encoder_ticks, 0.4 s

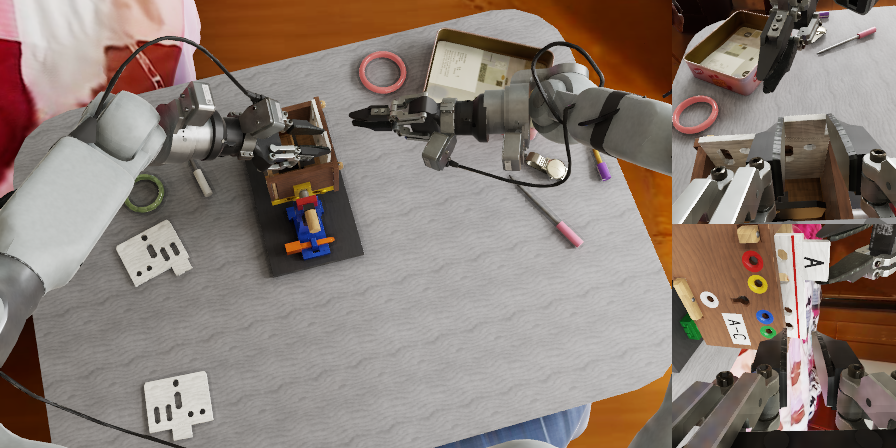R joints -148 -51 62 68 -16 34 49, 604 -106 207, 37 90 -24, 9 23 97, 19. L joints 153 62 -93 -63 -75 -6 51, 577 -42 218, -1 -82 -57, -100 0 2, 27. Camera 106 63 1254, 31 -9 -95, -26 -97 0
363,1471,2756,2819,1864,2433,2600,19,3784,2751,993,1330,1190,1985,2634,27

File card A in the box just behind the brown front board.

363,1471,2756,2819,1864,2433,2600,19,3784,2765,1029,1344,1168,1958,2628,0
